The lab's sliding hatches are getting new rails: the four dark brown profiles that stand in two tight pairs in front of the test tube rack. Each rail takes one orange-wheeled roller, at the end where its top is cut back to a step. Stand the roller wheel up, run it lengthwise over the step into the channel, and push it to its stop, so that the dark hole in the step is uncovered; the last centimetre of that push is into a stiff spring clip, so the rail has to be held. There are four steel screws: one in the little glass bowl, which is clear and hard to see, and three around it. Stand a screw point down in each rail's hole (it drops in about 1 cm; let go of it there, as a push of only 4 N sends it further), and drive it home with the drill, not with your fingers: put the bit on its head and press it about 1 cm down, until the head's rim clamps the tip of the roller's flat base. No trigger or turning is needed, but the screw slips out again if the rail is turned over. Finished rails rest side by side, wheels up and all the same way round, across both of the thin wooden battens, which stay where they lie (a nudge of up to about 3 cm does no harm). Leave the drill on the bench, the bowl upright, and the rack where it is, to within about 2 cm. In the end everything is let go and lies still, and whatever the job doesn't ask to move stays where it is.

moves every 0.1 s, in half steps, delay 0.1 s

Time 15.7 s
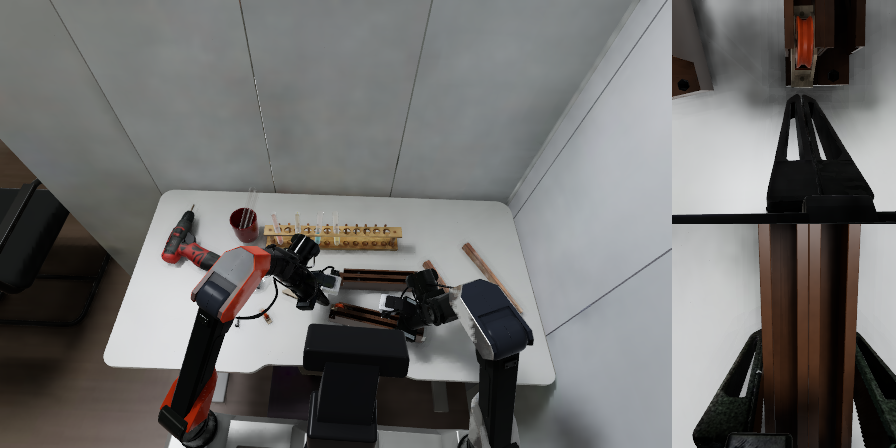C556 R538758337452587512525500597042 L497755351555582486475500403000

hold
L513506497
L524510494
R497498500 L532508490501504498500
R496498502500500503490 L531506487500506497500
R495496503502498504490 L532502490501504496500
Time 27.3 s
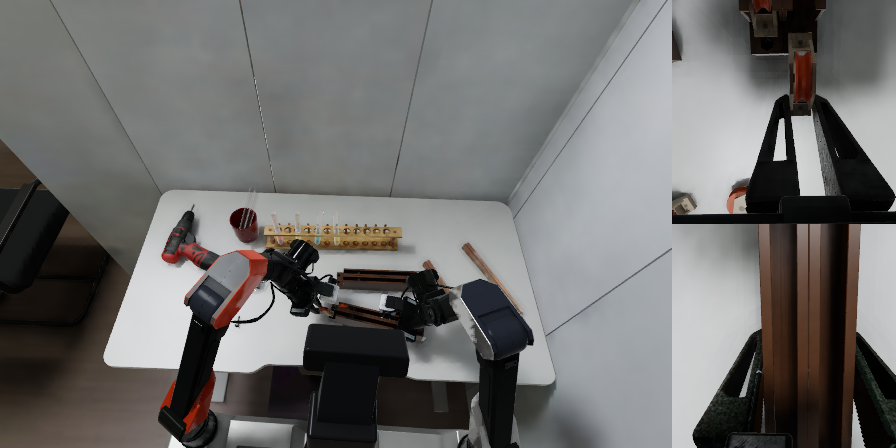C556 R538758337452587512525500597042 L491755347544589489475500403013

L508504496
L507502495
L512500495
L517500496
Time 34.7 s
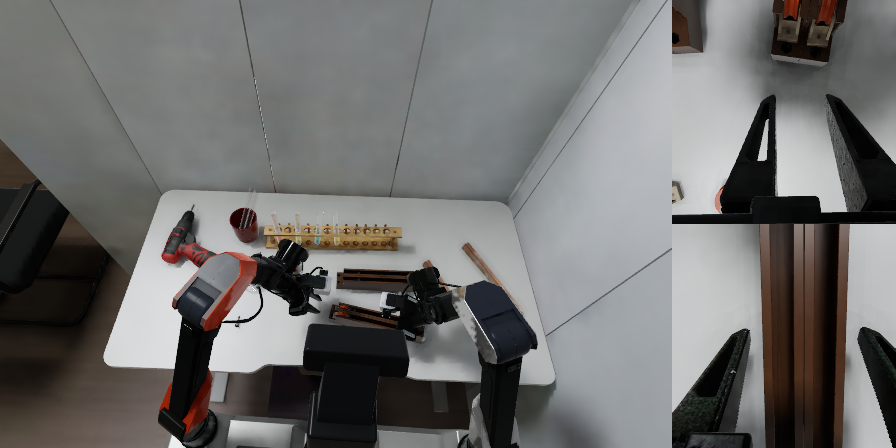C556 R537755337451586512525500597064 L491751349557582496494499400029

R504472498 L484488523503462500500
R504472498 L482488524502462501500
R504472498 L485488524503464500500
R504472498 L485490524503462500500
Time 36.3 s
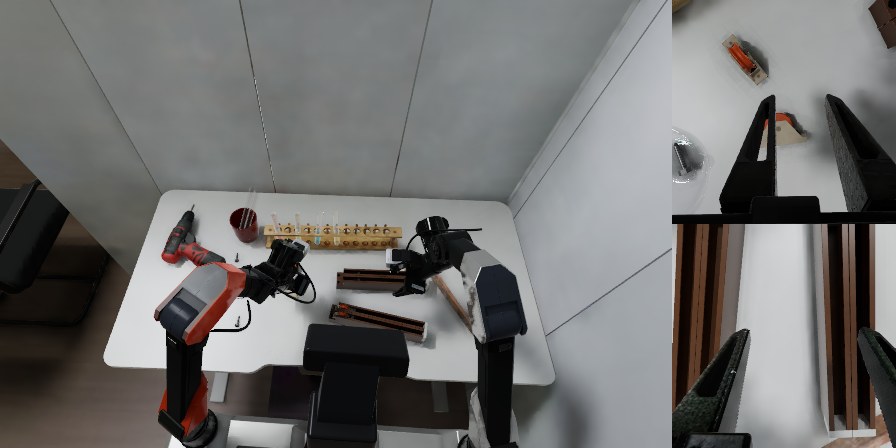C556 R541738360450587506510499599064 L478745369528581551588500452029

R512522539497496500500 L495506522499464502500
R513532529498498499500 L495506525499464502500
R510538519497496497500 L495508522499464502500
R510536519 L494510523499464502500
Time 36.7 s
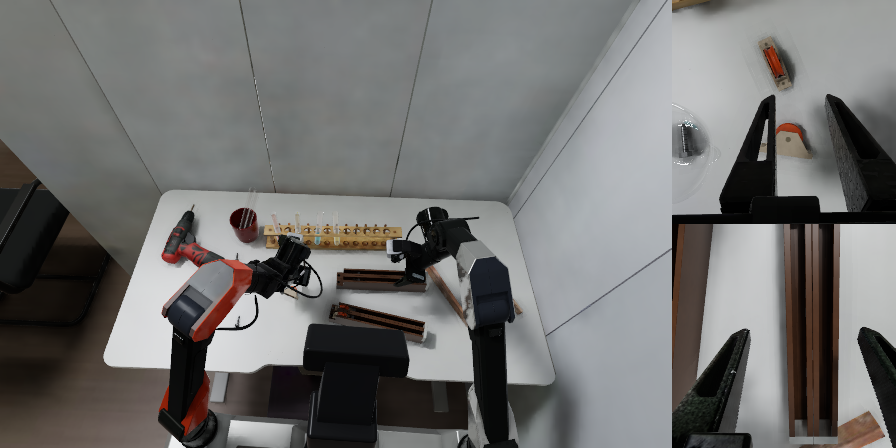C556 R542741368450586504506499600064 L475745374513582556598500478029

R509526510 L500510513499482502500
R507516501 L501512514499480502500
R505508497 L496514515500470500500
R505506497 L501512511500480500500
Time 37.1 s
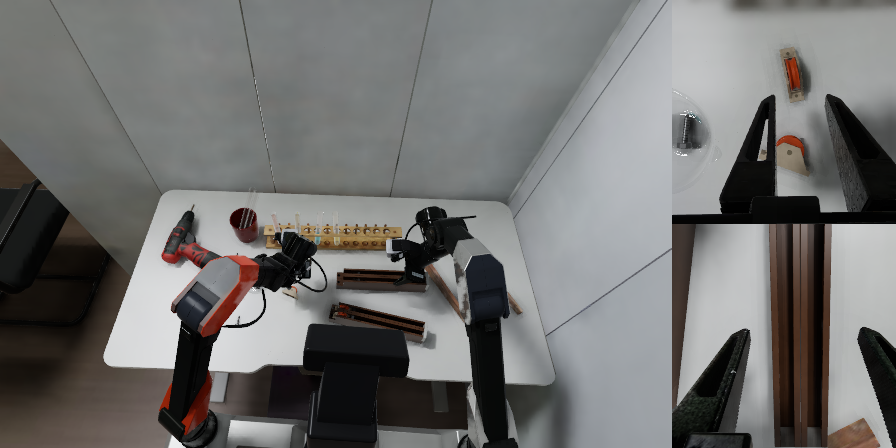C556 R543744370450586503505499600064 L473746378501582558600499498029

R505506497 L503518505499492502500
R505506497 L503518503499492502500
R505508497 L503520503499492502500
R505508497 L503520503499494502500
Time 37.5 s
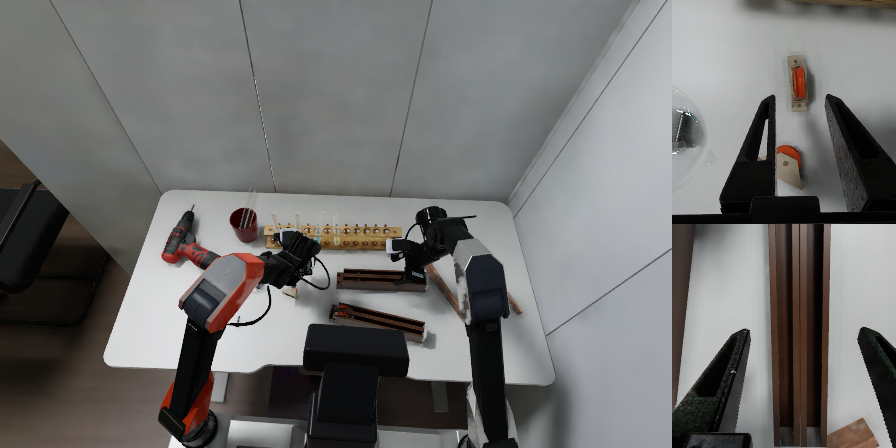C556 R543744370450586503505499600064 L472748379496582557600499507029

R505508497 L502522501499492502500
R505508497 L502518501499494502500
R505506497 L504512501
R505506497 L506506499
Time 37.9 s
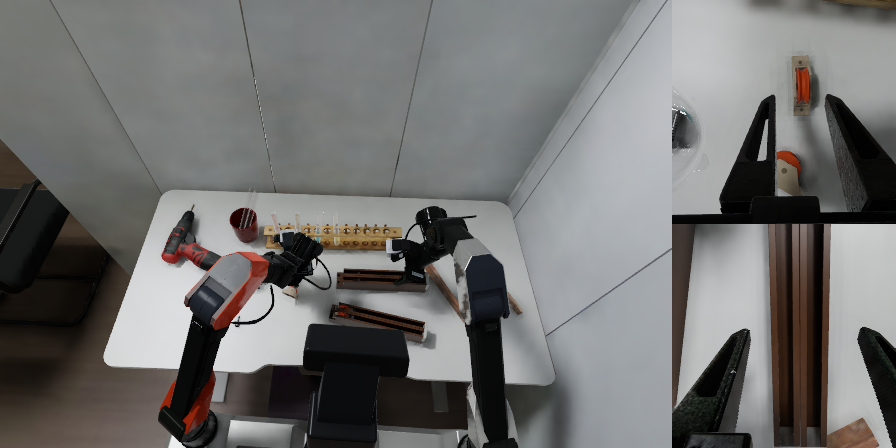C556 R543744370450586504505499600064 L472751380493582557599500512029

R505508497 L504504498
R505508497 L504504498
R505508497 L504504498
R505508497 L504504498
R505508497 L504504498
R504506495 L504504498
R504504495 L503502500
R503502497
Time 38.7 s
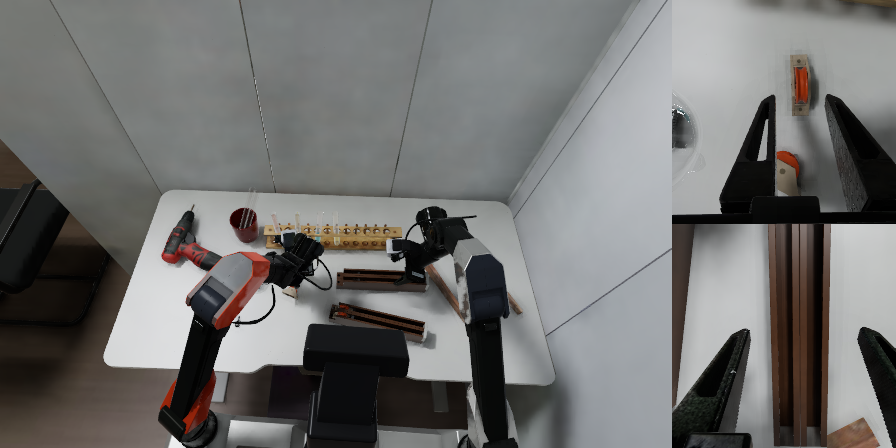C556 R543744370450586503506499600064 L472752380493582557599500512029

R503502497
R501504498
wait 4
R501514498 L501512498500498500500
R501528498 L504524498
R500540497 L505534497500498500500
R500542497 L503534497
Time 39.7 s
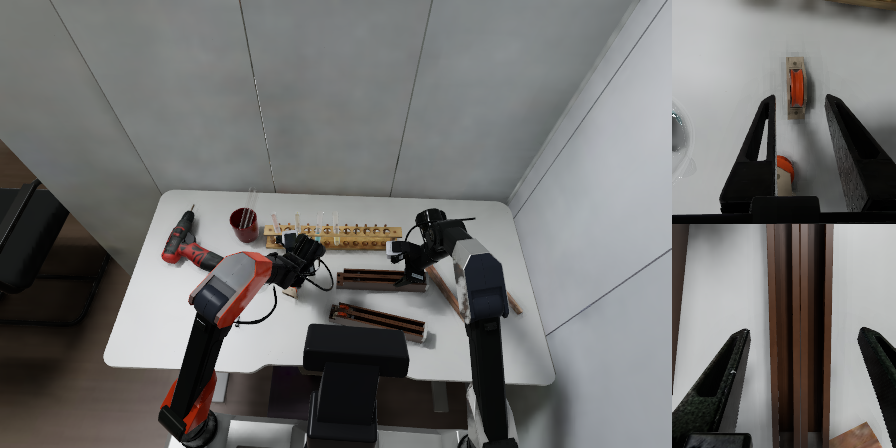C556 R543748370450586503506499600064 L473753380493582557599499513029

R500530497 L501526496
R500524497 L500518497
R498520499 L498514499
R500520497 L498514499
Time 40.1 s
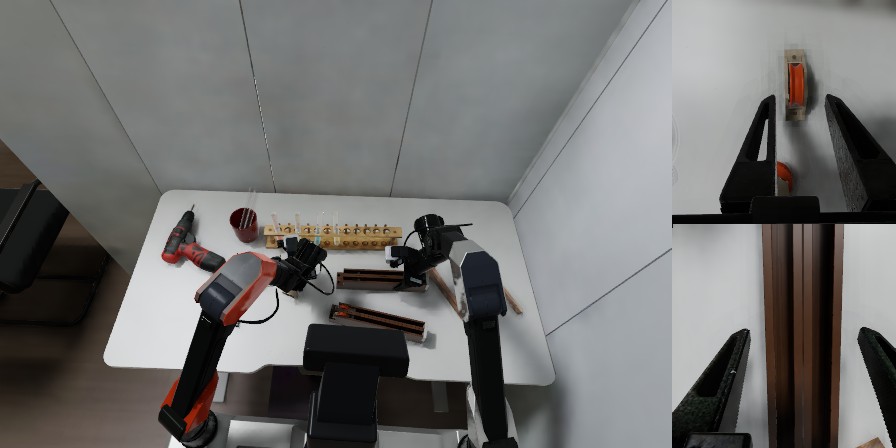C556 R543753370450587503506500600064 L473758380492582557599500513029

R500518497 L498512499
R498516499 L498512499
R498516499 L498512499
R498518499 L498512499
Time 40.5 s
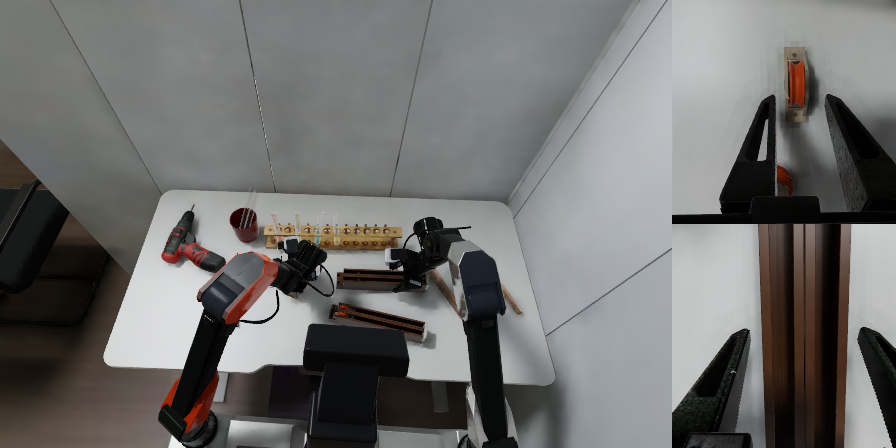C556 R543756370450587503506500600064 L473760380493582557599500513029

R498514496 L498510499
R498508496 L498506499
hold
hold
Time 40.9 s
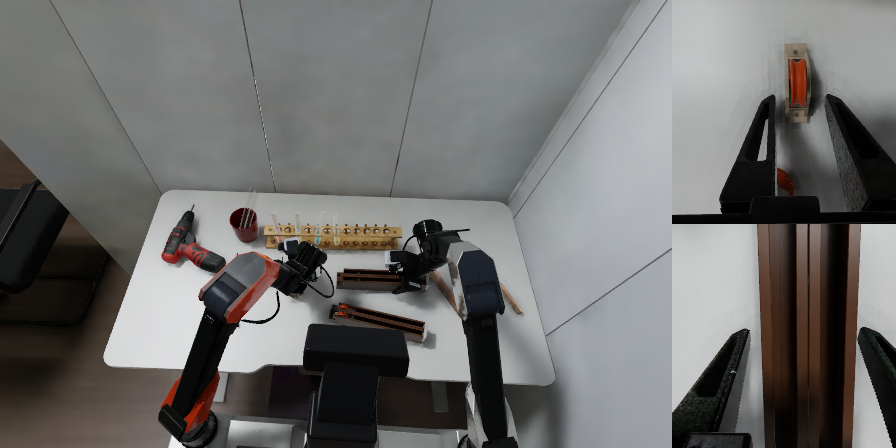C556 R544759369450587503506500600064 L473761380492582557599500513029

hold
R500498500500500500460 L499502502500500500470
R500498500500500500460 L500502500500500500470
R500498500500500500460 L500474500500502500484
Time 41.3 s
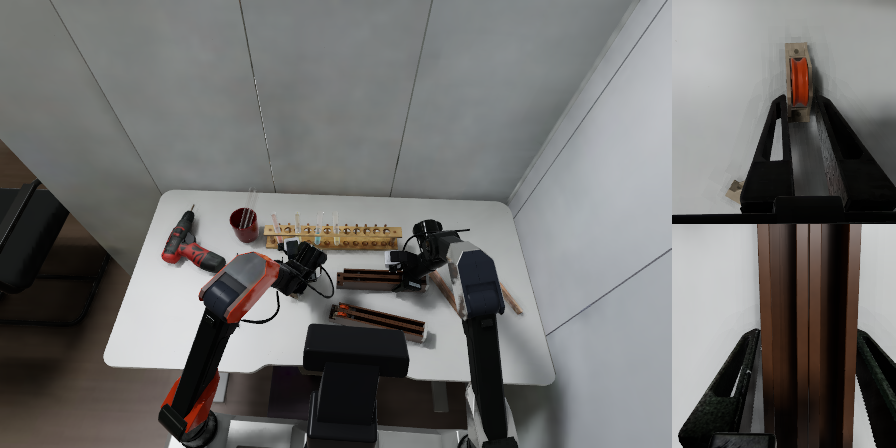C556 R544759369450587503506500600046 L473761380492582557599500514015

R500498500500500500460 L500448500500504500488
R500498500500500500460 L506450499501518498488
R500498500500500500460 L513458503504534495488
L511472499503538497490
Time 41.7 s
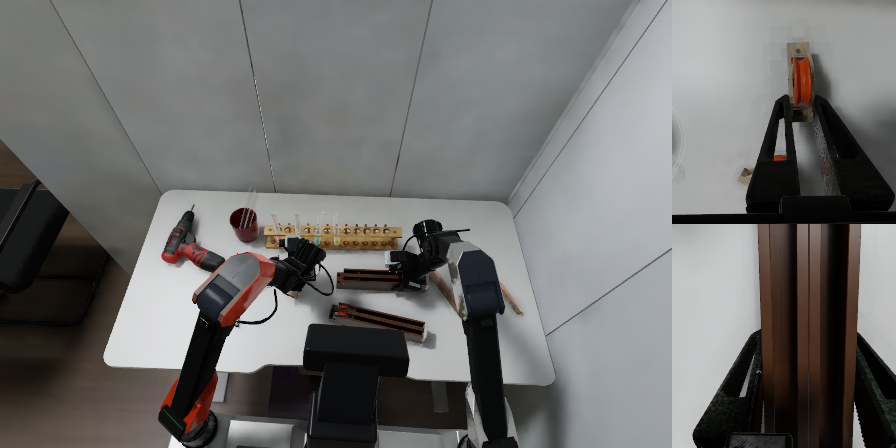C556 R544759369450587503506500600042 L475756379497582557600501503013

L504482495501534498490
R501500496 L507482495503534497490
R500500490 L508484494503536497490
R499498489 L508484494501536498490
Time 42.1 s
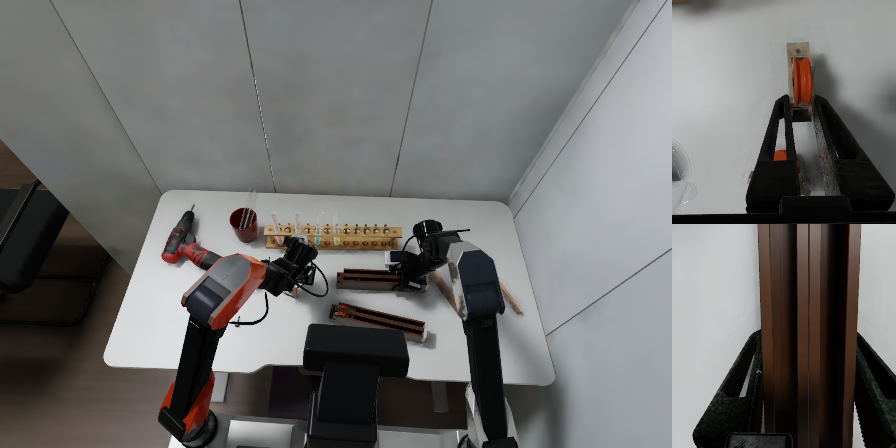C556 R544759369450587503506500600042 L477754377513582555597501475013

R499498486 L508486496501536498490
R499500486 L511488496501536498490
R497498485 L509490495501534498490
R496498486 L509490495500536497490
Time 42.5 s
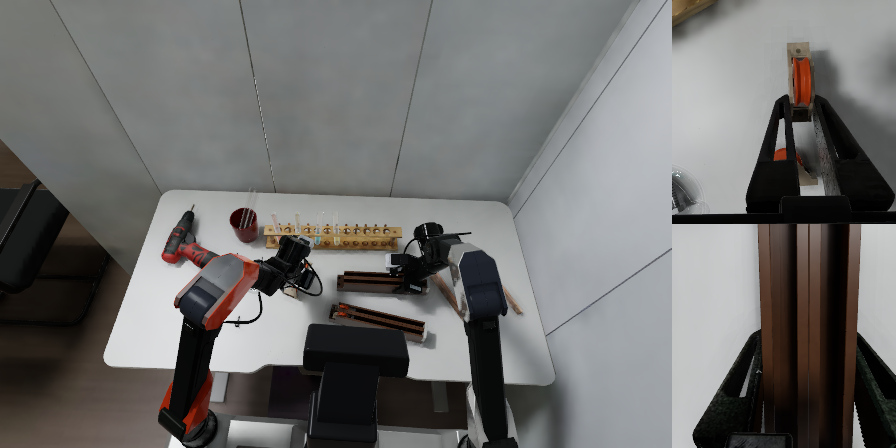C556 R544759367450587503506500600042 L480752375528582549586501449013

R496498486 L509490495500536497490
R496500486 L508492496501534498490
R496498486 L511492496501536498490
R494498485 L511494496501536498490
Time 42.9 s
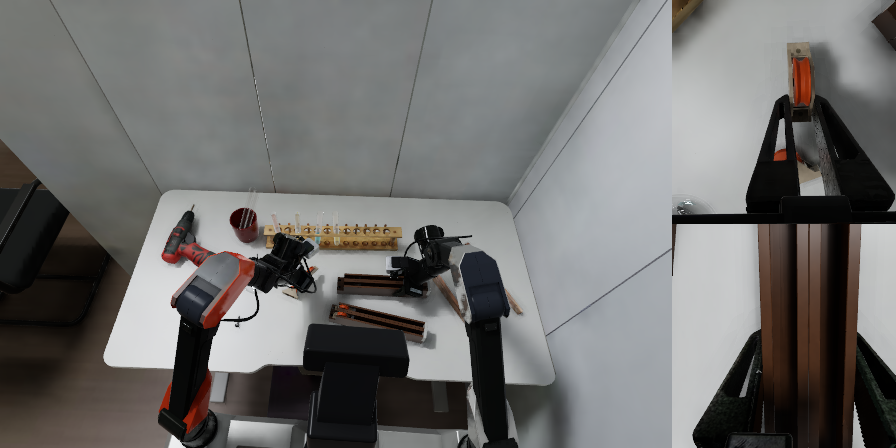C556 R544759365450587503506500600042 L483752373541582539569501428013

R494500485 L510496498501536498490
R495500491 L511500496498536499490
R497498497 L511502496498536499490
L511502496500536500490
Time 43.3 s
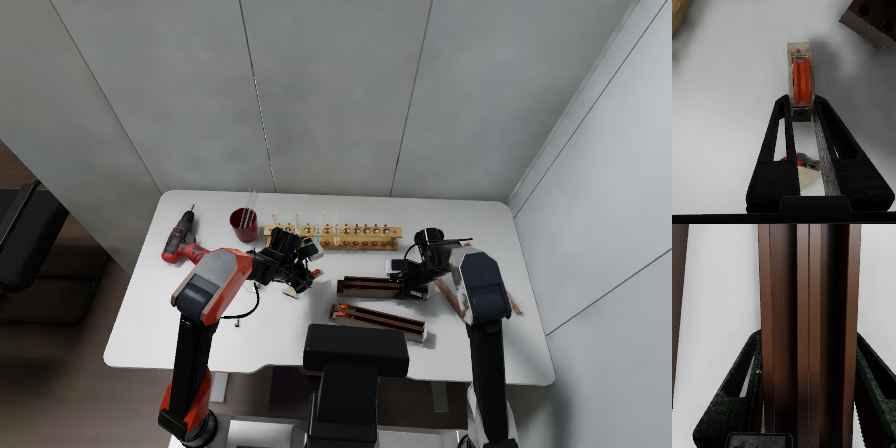C556 R544759363450587503506500600042 L486751371551582527546501411013

R496500502 L511502496499534502490
L513502497498536499490
L514502499498536499490
L511504499497534500490
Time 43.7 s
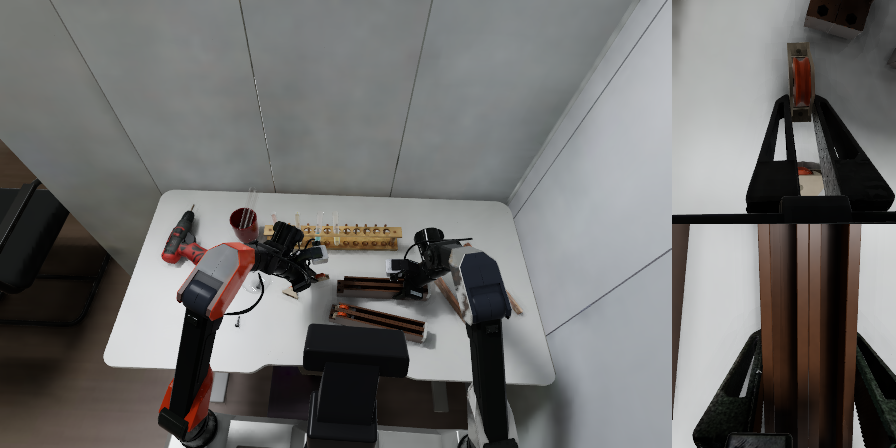C556 R544759363450587503506501600042 L489751369556582512520501402013

L513504500498536499490
L514508502498524499490
L515510504497508500490
L514508502498506499490
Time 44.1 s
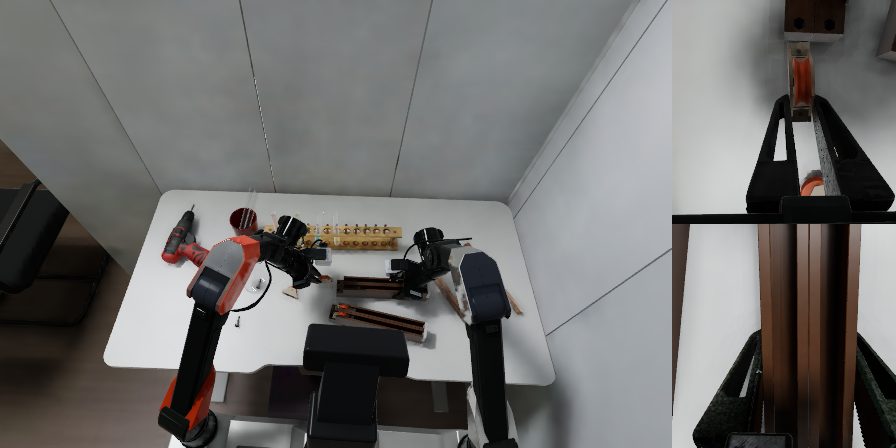C556 R543759363450587502506501600042 L492752369557582500500500400013

L516504500500506500490
L517504496500506500490
L518504497500508500490
L513504497
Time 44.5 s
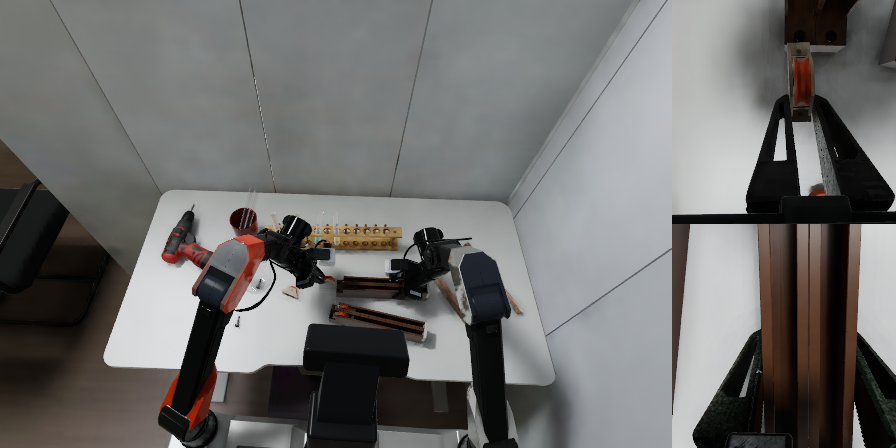C556 R543759363450587502506501600042 L494753369557582498497500400013

L506502499
hold
hold
hold
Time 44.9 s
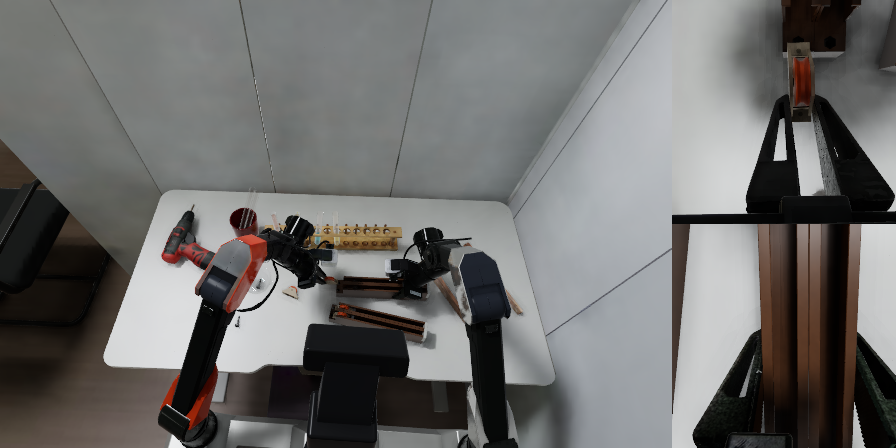C556 R543759363450587502506501600042 L495754369557582497495500400013

L508502499
L517506501500504503490
L518508500
L514506499
L507504498
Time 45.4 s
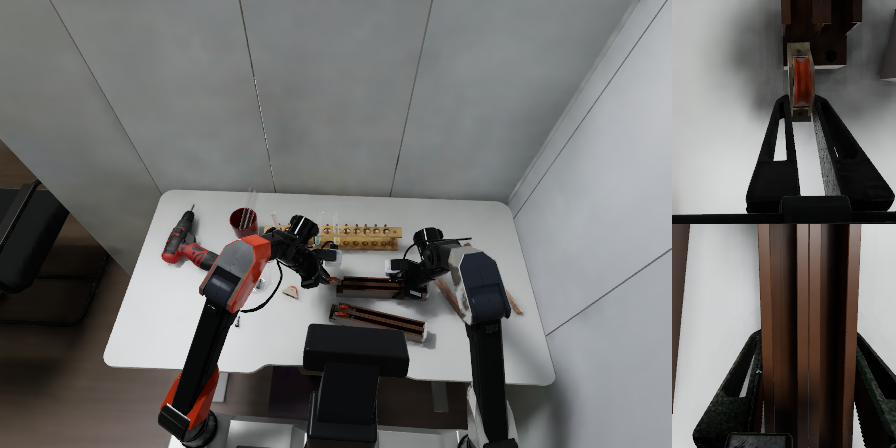C556 R543759363450587502506501600042 L498754368556583496493500400013

L507502501
L513502500
L517502498
L521502497
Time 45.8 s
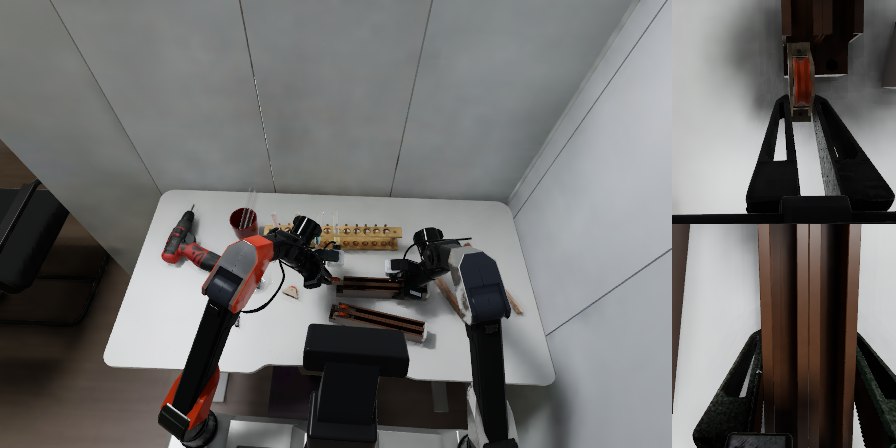C556 R543759363450587502506501600042 L500755369556583496493500400013

L521502497
L520502498
L517502498
L516502500
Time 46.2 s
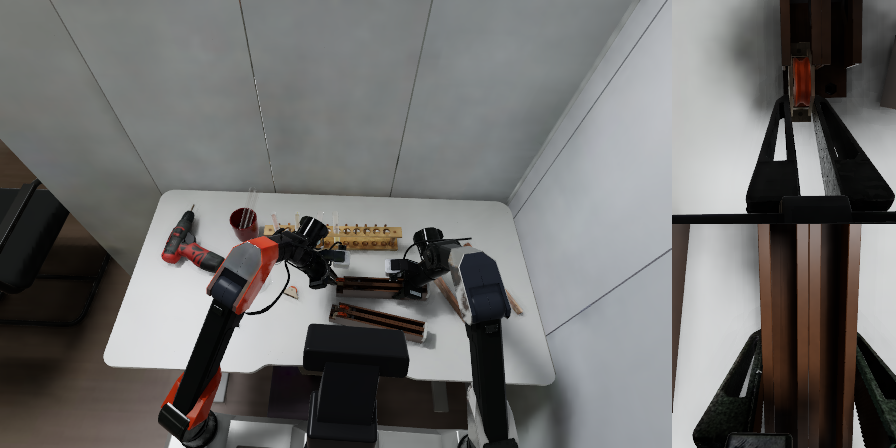C556 R543759363450587502506501600042 L503755368556583496493500400013

L514502499
L514500499
L510500498
L504502498
